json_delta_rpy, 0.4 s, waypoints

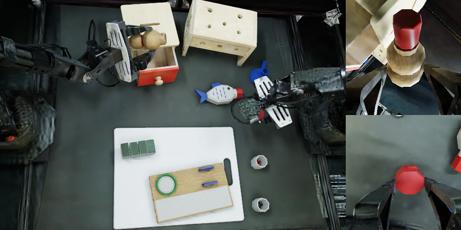R 35 -226 35, -1 3 -100, 94 35 0, 42. L 196 112 164, 62 -73 -29, 63 24 73, 52. Camera -252 200 863, 32 -18 -93, -6 -98 17

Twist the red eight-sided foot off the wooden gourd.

{"right": {"position": {"x": 1.4, "y": -0.9, "z": -12.9}, "rotation": {"roll": -0.3, "pitch": 0.0, "yaw": 0.1}, "grip": 0.48}, "left": {"position": {"x": 1.1, "y": 0.0, "z": -2.9}, "rotation": {"roll": 0.5, "pitch": 0.3, "yaw": 0.0}, "grip": 0.64}}
